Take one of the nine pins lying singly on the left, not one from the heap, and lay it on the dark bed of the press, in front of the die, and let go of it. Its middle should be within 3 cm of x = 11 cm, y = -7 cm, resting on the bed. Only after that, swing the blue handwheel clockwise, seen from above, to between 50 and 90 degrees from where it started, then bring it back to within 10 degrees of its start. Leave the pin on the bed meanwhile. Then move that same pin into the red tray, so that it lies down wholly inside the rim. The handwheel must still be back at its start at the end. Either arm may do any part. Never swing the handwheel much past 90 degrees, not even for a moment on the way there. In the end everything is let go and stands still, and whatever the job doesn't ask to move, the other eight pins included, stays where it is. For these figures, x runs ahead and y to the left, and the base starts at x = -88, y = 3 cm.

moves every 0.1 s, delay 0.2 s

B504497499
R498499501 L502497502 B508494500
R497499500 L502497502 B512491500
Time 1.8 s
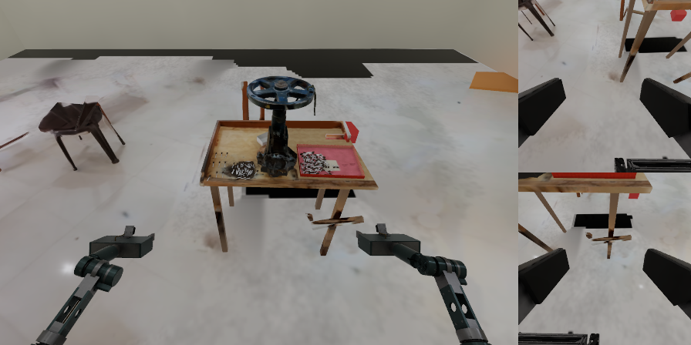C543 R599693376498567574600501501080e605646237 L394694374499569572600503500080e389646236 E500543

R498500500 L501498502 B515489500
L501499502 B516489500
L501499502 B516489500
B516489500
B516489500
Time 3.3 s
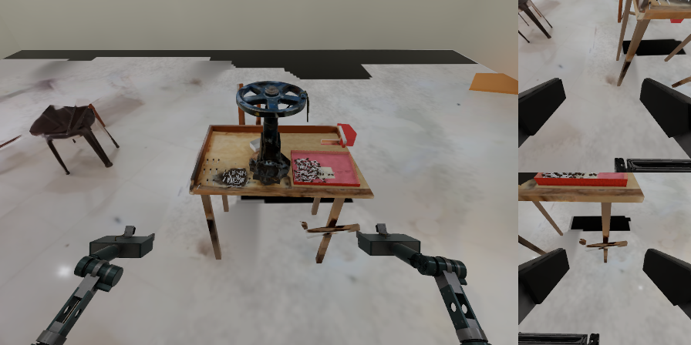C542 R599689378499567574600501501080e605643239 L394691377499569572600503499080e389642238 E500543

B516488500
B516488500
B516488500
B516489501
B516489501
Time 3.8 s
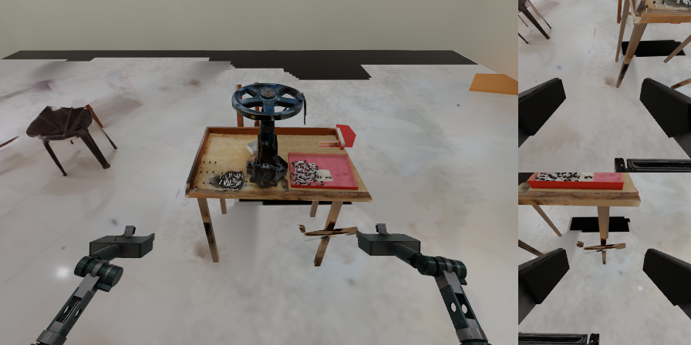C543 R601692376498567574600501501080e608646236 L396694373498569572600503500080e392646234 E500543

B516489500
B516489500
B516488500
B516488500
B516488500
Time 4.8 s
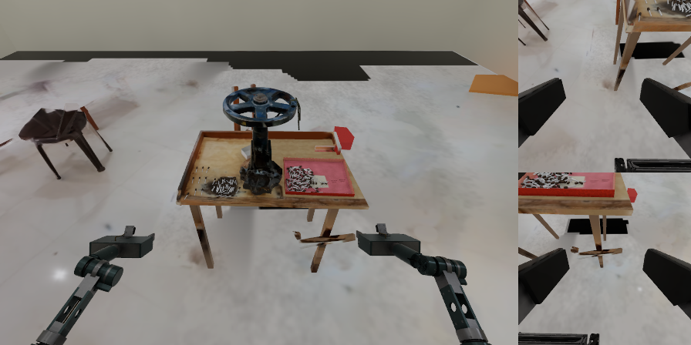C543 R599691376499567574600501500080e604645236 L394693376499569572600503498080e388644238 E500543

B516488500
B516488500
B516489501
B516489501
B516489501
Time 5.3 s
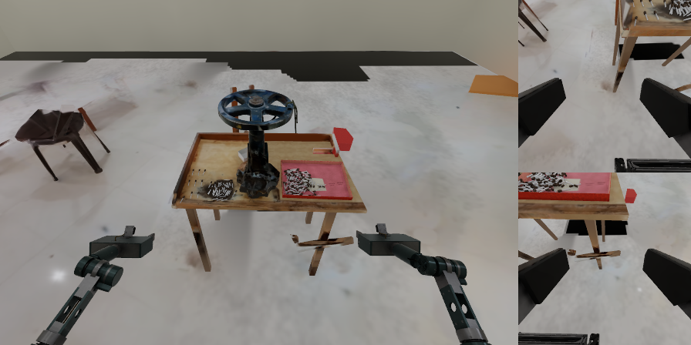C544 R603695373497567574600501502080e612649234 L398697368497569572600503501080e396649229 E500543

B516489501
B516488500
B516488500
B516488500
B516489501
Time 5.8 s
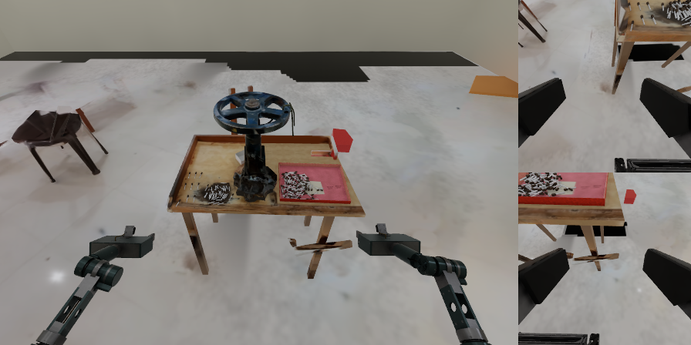C543 R597691376499567574600501501080e604645236 L392693374499569572600503499080e388645235 E500543

B516489501
B516489501
B516489501
B516489500
B516489500
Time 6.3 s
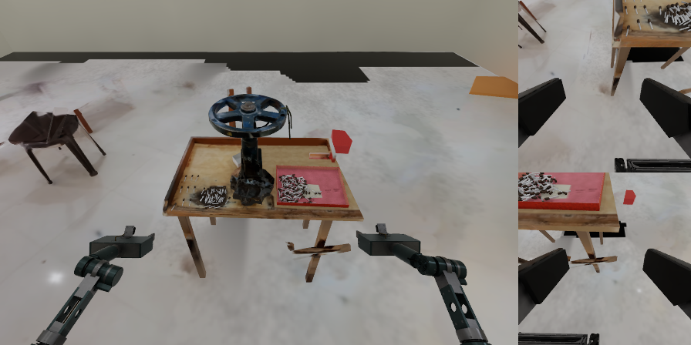C542 R602686377498567574600501502080e610640237 L397688373498569572600503500080e394640234 E500543

B515488500
B515488501
B515488501
B516489500
B516489501
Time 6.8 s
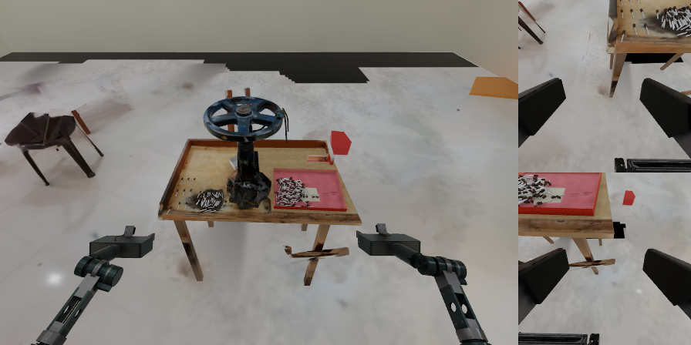C543 R600691376499567574600501501080e606645237 L395692375499569572600503499080e390644236 E500543

B516489501
B516489501
B516489501
B516488500
B516488500
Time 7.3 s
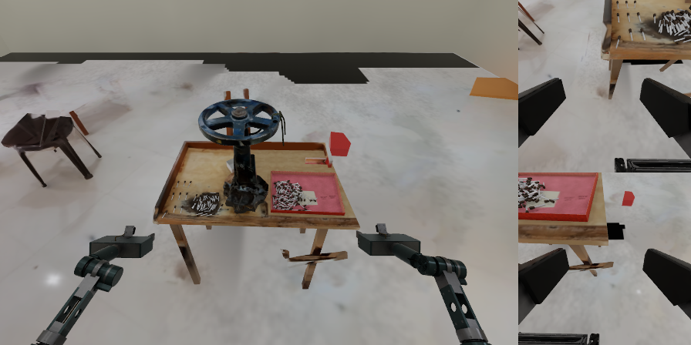C543 R601691376499567574600501500080e607645237 L396693375499569572600503499080e391644237 E500543

B516488501
B516489501
B516489501
B516489501
B515489500
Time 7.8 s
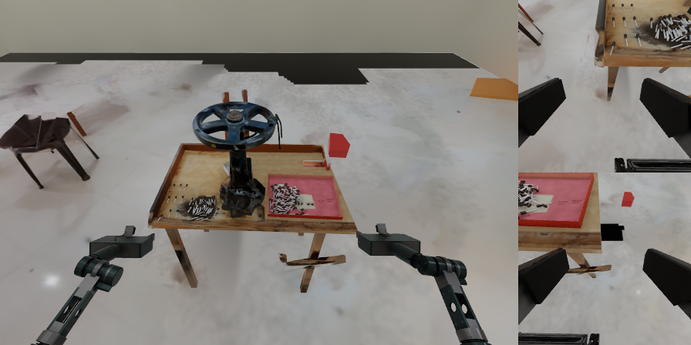C543 R605693375498567574600501501080e612647235 L400695372498569572600503500080e396647233 E500543

B515488500
B515488501
B516488501
B516489501
B516489501
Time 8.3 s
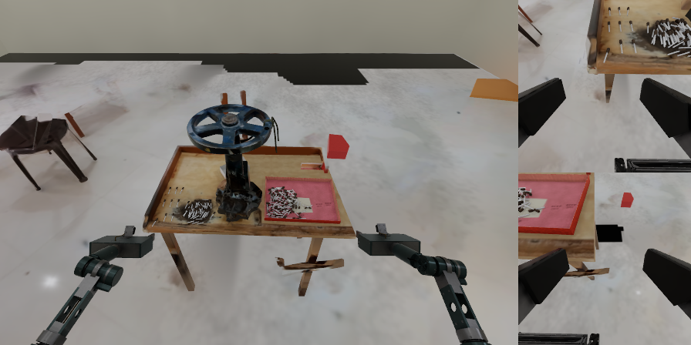C543 R596694378498567574600501501080e603647238 L391695375498569572600503500080e387647237 E500543

B516489500
B516489500
B516489501
B516489501
B516488500
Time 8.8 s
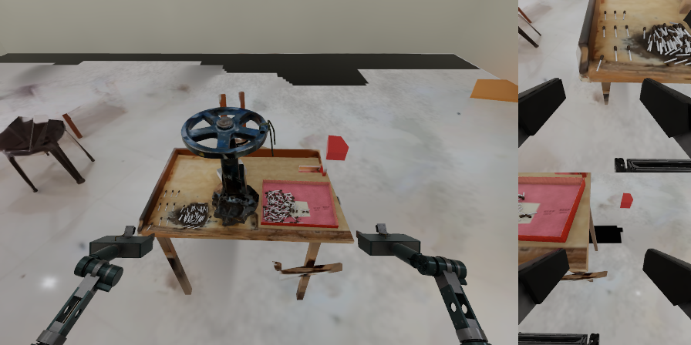C543 R600691377498567574600501502080e608645237 L395693373498569572600503500080e392645235 E500543

B516488500
B516488501
B516488501
B516489501
B516489501
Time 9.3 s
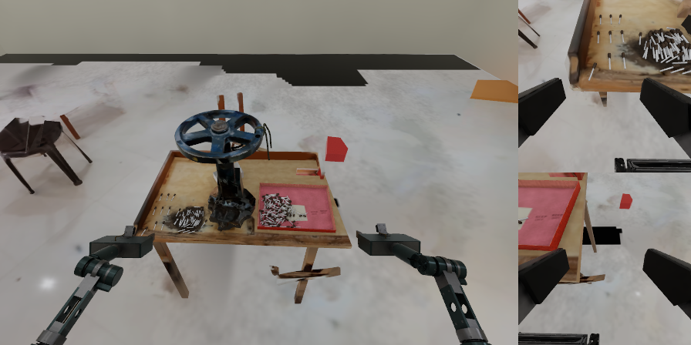C543 R602694375498567574600501501080e609647235 L397695372498569572600503500080e393647234 E500543

B516489500
B515489500
B515489501
B515489501
B516488501
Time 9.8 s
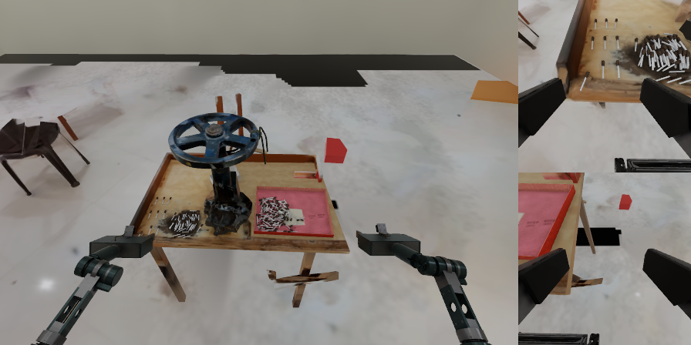C542 R601692376499567574600501501080e607645236 L396693374499569572600503499080e391645236 E500543

B516488500
B516488500
B516488501
B516489501
B516489501
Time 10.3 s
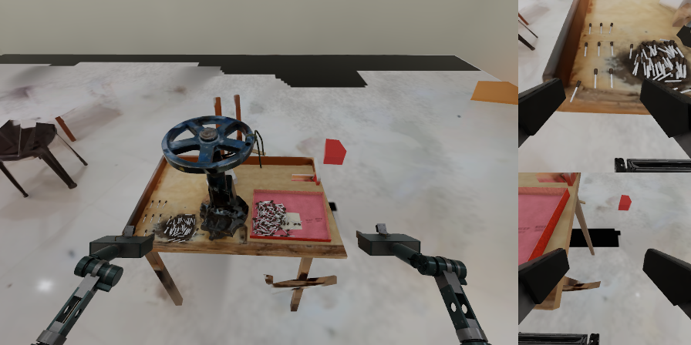C543 R603689372498567574600501501080e610643232 L398691369498569572600503500080e394643231 E500543

B516489500
B516489500
B516488501
B516488501
B516488500
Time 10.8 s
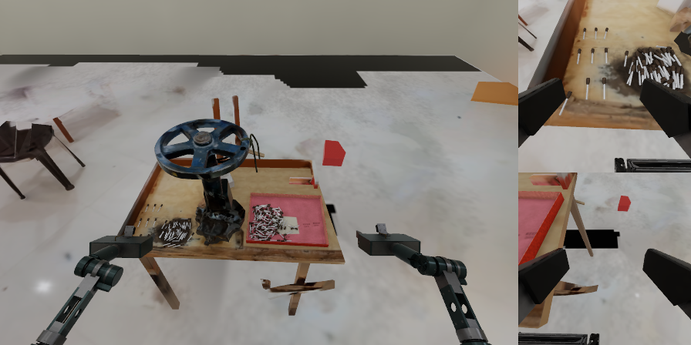C543 R602693376499567574600501500080e607647236 L397694375499569572600503499080e392646237 E500543

B516489501
B516489501
B516489501
B515489501
B515488500
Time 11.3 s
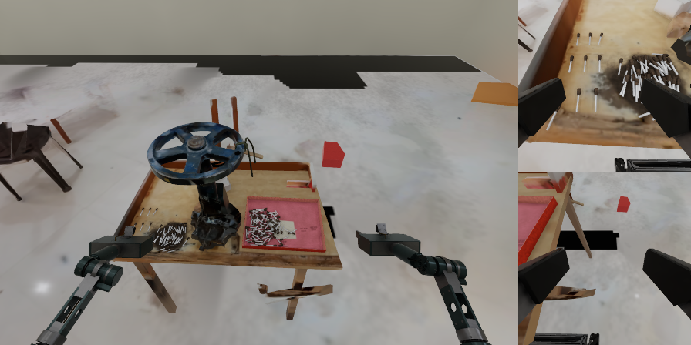C543 R601691375498567574600501501080e608645236 L396693372498569572600503500080e392644234 E500543

B515488500
B512491500
B508495500
B504497500
hold
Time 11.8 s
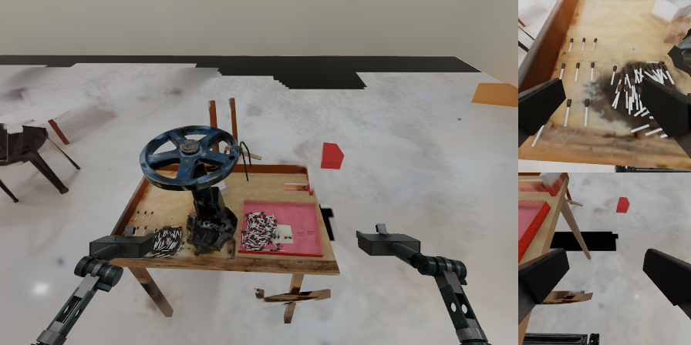C542 R599690377499567574600501501080e605644237 L394692376499569572600503499080e389643238 E500543

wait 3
L498502500498500500500e499500504
L491508501491499500500e495499516
L484512501485498499500e490497529
L483509501484499499500e488495534
L486504500485500499500e489494532
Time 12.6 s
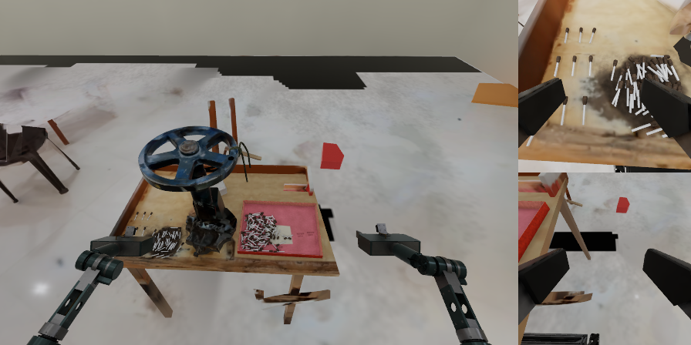C542 R599690377499567574600501501080e605644237 L393695375499576565600501500080e388643242 E500543

L491499501491500499500e493495522
L496498502e497498508
hold
hold
hold
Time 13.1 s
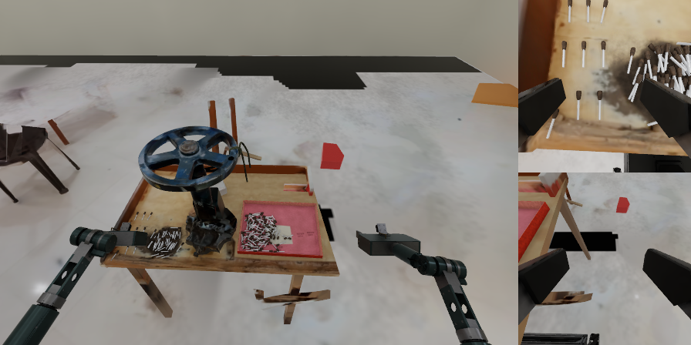C542 R599690377499567574600501501080e605644237 L388697375500586550600500500080e384641253 E500543

hold
L499501501500500500460
L498503501500501499460
L498504501500501500462
L497505501500500500476
L499505501500500500492
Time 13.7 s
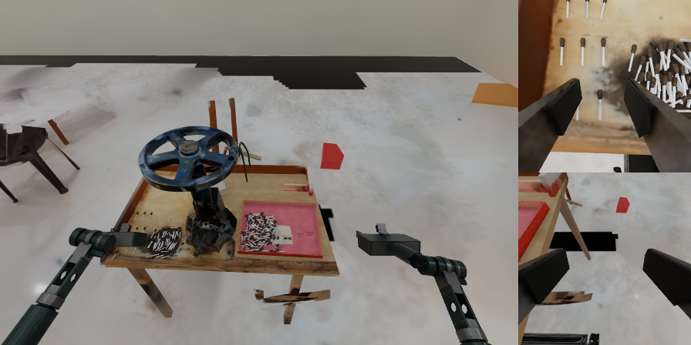C542 R599690377499567574600501501080e605644237 L387698375501587550600499500037e384641253 E500543

L499504501
L499504501
L499504501
L500505500
L500505500
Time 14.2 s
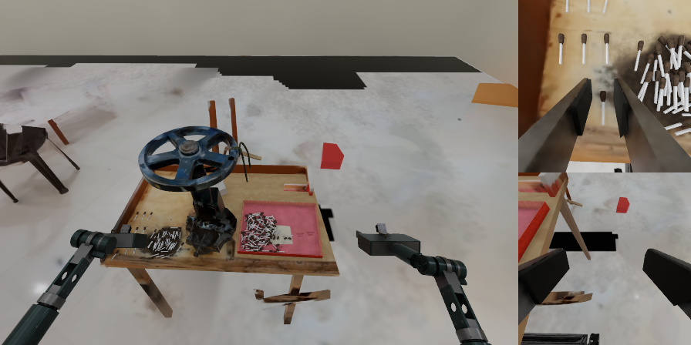C542 R599690377499567574600501501080e605644237 L386701375501587550600500500022e383641253 E500543

L500505500
L500504500
L500503499
L500502500
L500501500499500500484
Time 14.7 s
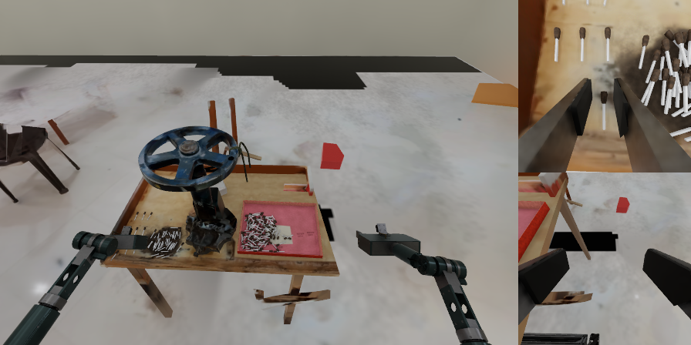C542 R599690377499567574600501501080e605644237 L386703376501587550600500500022e383641253 E500543

L501500500500500500484
hold
hold
hold
hold
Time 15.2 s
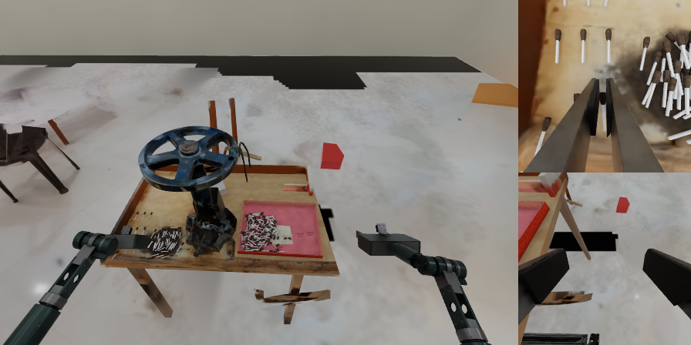C542 R599690377499567574600501501080e605644237 L386703376500587550600500500006e383641254 E500543

L500493500500500500506
L500486500
L503475501
L507467500
L514462501
L519461502
L512477502
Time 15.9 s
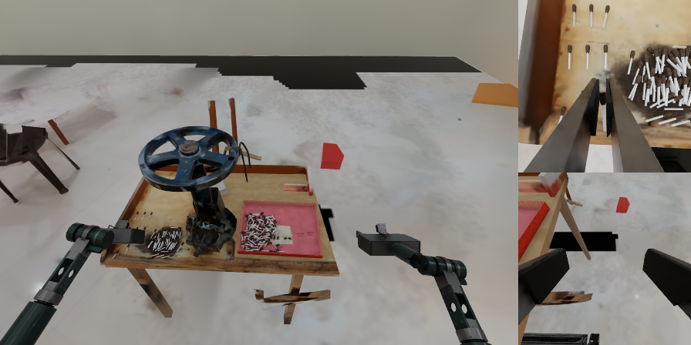C542 R599690377499567574600501501080e605644237 L388692375500587549600500500006e384641254 E500543

L504494502
hold
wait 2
L516504500499502499500e505500502
L558511500498507499500e520502507
L603512499498512500500e537503510
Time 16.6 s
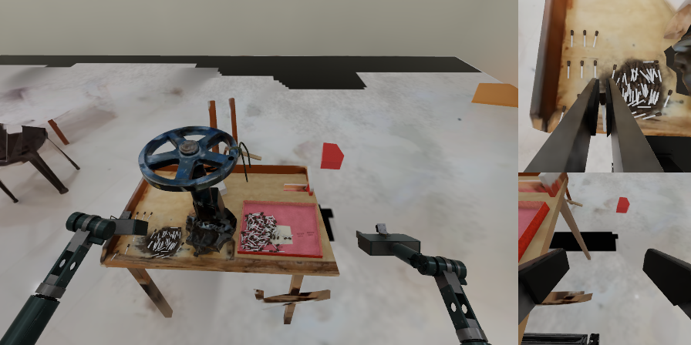C542 R599690377499567574600501501080e605644237 L393684376501587550600500499006e387641257 E500543

L625504496500515500500e546501512
L616494494502514499500e543499510
L577492494502510499500e528498507
L531495497501504500500e512499503
L505499500
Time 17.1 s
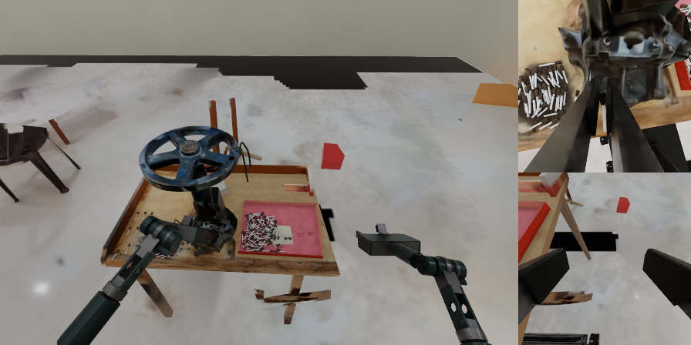C542 R599690377499567574600501500080e605644237 L445686374512587548597499477006e404642261 E500543

hold
hold
hold
L502504502
L503508503
L503509503e488498508
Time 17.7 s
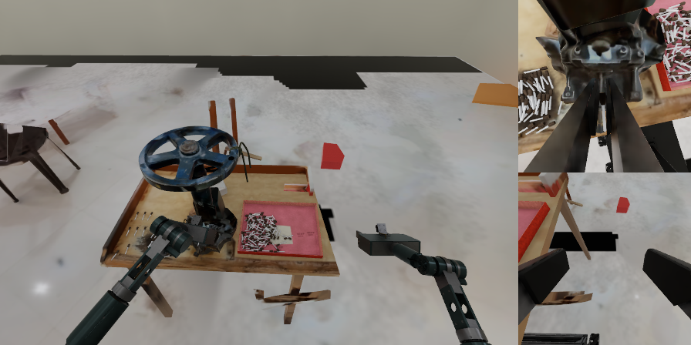C542 R599690377499567574600501501080e605644237 L450686374512587548597500475006e406641262 E500543

L502506503e484498510
L500505503
L501507502
L501507501
L501505501e490498505
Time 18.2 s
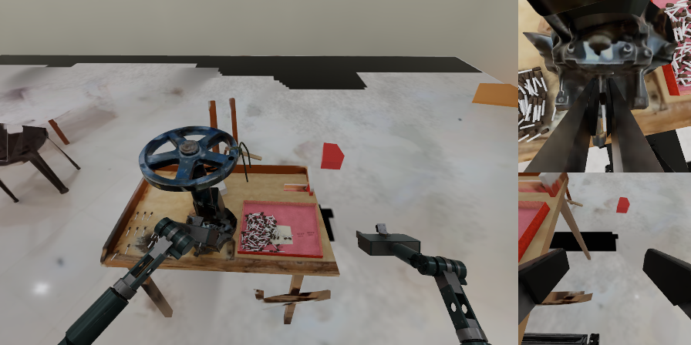C542 R599690377499567574600501501080e605644237 L451689375512587548597500476006e403641265 E500543

L501504500e488498506
L498502501500500500514
L499500500500500500514
hold
hold
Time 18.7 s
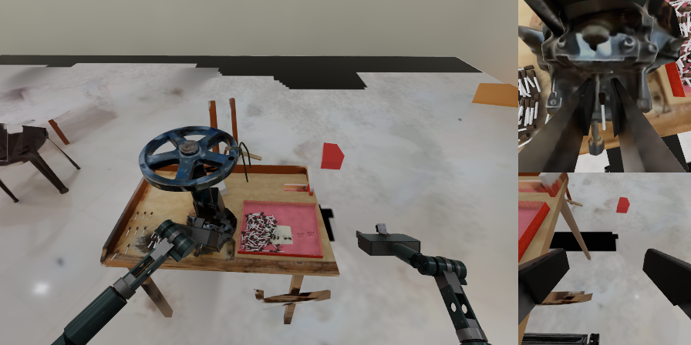C542 R599690377499567574600501501080e605644237 L451692375512587548597499476017e400640267 E500543

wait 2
L500495500
L500490500
L500487498500500500516
L500485496500500500516
L500491497e494499502
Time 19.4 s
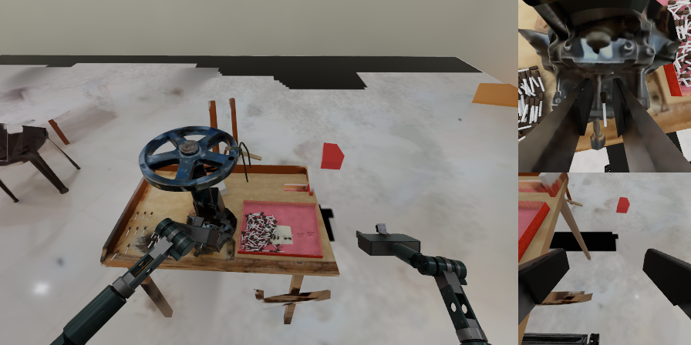C542 R599690377499567574600501501080e605644237 L451689375512587548597500476025e400640267 E500543

Le494499502
hold
hold
hold
R499497503501500499500e500500502
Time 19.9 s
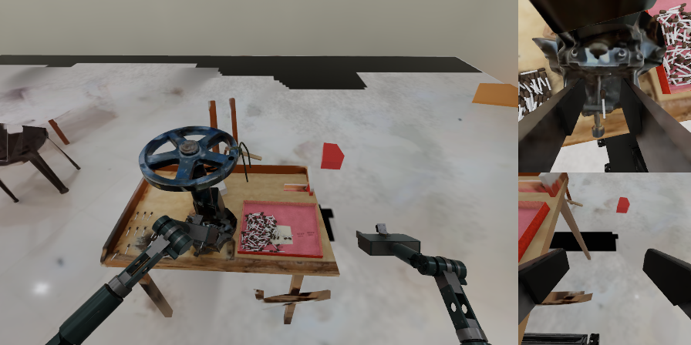C542 R599690377499567574600501501080e605644238 L451686374512587548597500476035e399640267 E500543

R496491512504499498500e501500507
R491482525508498497500e501499513
R487471536511496494500e501499520
R481461544515495492500e502498525
R474450549519494491500e503496529
R465439551521491490500e504494534
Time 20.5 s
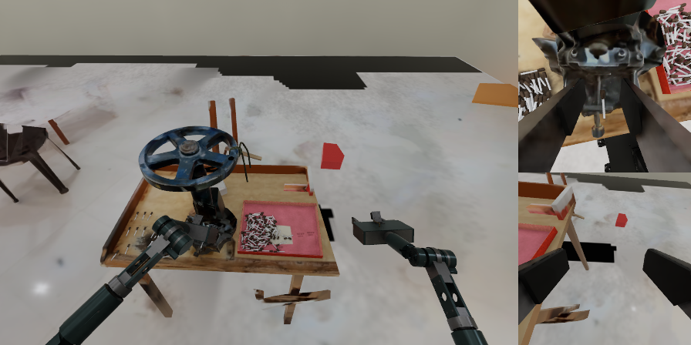C542 R595680390500556583600494504080e605643244 L451686374512587548597500476035e399640267 E500543

R457429551524489489500e504492538
R448421547527487488500e504489540
R439415539528485487500e505486542
R430413528529483485500e506483543
R423414514530480485500e506480543
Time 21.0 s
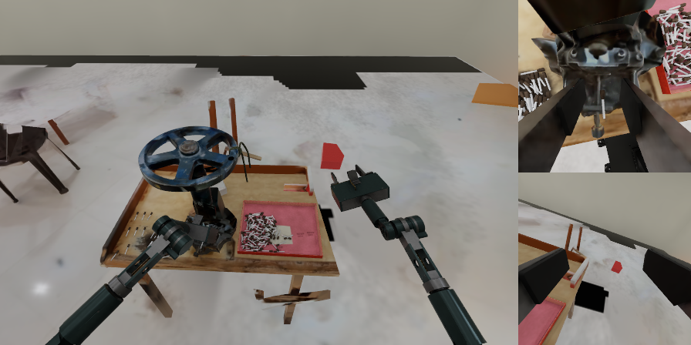C542 R572642416489514598594468515080e607639263 L451686374512587548597500476035e399640267 E500543

R416419500530478484500e506477543
R416432487529477482500e505475541
R418446475528475481500e506473539
R424462465525475481500e507471536
R433478460523475480500e507470533
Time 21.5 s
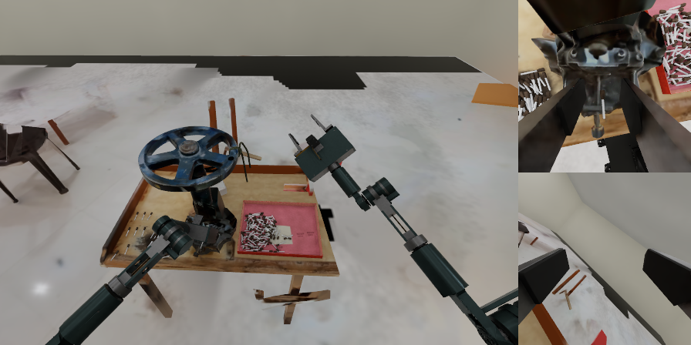C542 R528600417448470580569430519080e611627285 L451686374512587548597500476035e399640267 E500543

R444493458520476479500e507470530
R457505460517478479500e507470526
R469514463514480480500e506472523
R480519468511483482500e506474519
R489521475509485483500e505477516
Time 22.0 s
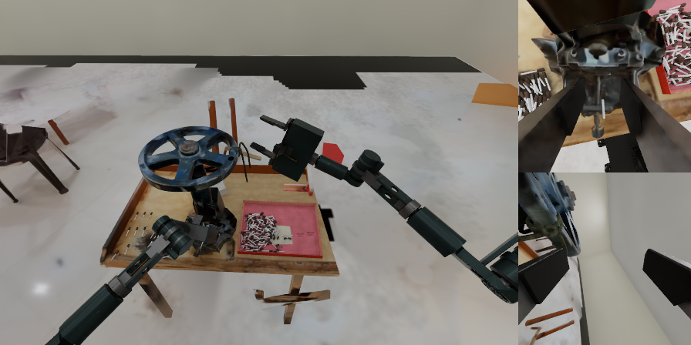C542 R496595395409476534529405510080e614612302 L451686374512587548597500476035e399640267 E500543

R496520482507489486500e503482512
R500514488505492490500e503487508
R501508493503496494500e502492505
R500502498e501497502
hold
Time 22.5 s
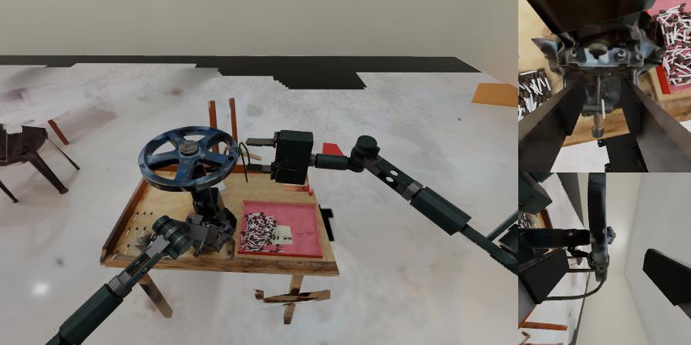C542 R492605384401498510502400500080e616602308 L451686374512587548597500476035e399640267 E500543

hold
hold
hold
R494500501500499500466
R488500502500499500466
R485499502500500500487
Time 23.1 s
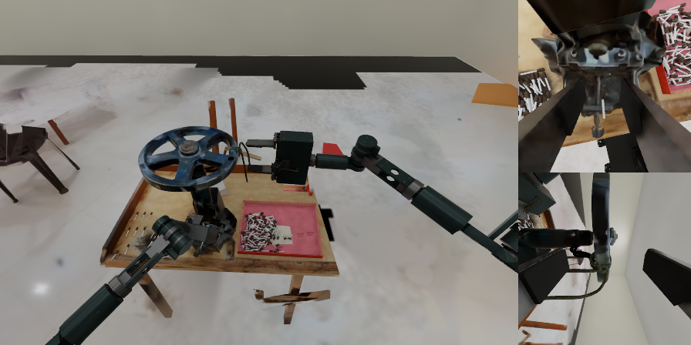C542 R492605384400500510500400499070e616601309 L451686374512587548597500476035e399640267 E500543

R486500501
R486500501
R487499501
R487499500500500501485
R487500501500500501485
